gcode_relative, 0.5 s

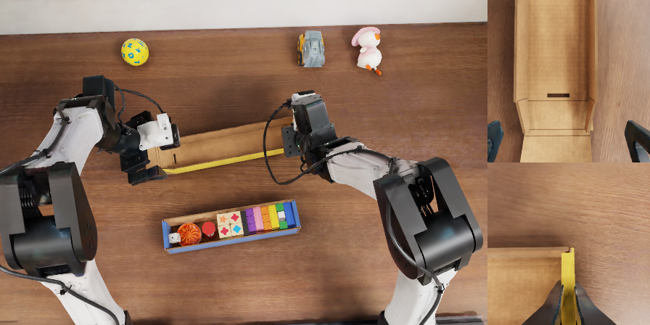R 450 -110 26, 61 9 -78, 16 -99 1, 9. L 387 200 54, 7 -48 -88, -99 -17 1, 98. Camera 33 30 896, 37 -1 -93, -3 -100 0

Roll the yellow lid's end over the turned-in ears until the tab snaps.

T1 G91 G1 X1.6 Y-1.4 Z0.9 A-0.1 B-0.3 C0.0 S0.5
T2 G91 G1 X-0.3 Y0.4 Z-0.3 A0.0 B0.0 C0.0 S98.5
